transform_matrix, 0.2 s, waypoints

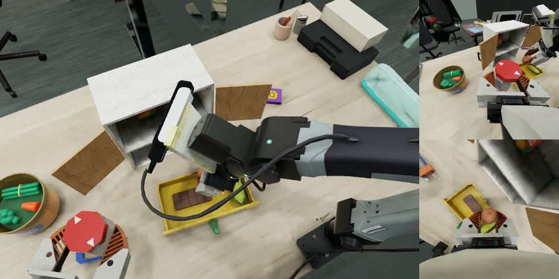R 258 -38 98, 38 21 -90, 69 -71 13, 46. L 219 209 165, 78 -53 -32, -57 -82 0, 63. Camera 66 58 659, 41 -21 -89, -46 -89 0
right matrix: 0.617 0.688 0.383 0.258 0.668 -0.715 0.206 -0.038 0.416 0.129 -0.900 0.098; gripper: 0.046
left matrix: 0.266 -0.565 0.781 0.219 -0.185 -0.825 -0.534 0.209 0.946 -0.003 -0.324 0.165; gripper: 0.063

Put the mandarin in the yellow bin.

right matrix: 0.364 0.922 0.134 0.226 0.883 -0.387 0.264 -0.047 0.295 0.022 -0.955 0.130; gripper: 0.042
left matrix: 0.266 -0.565 0.781 0.219 -0.185 -0.825 -0.534 0.209 0.946 -0.002 -0.324 0.165; gripper: 0.048
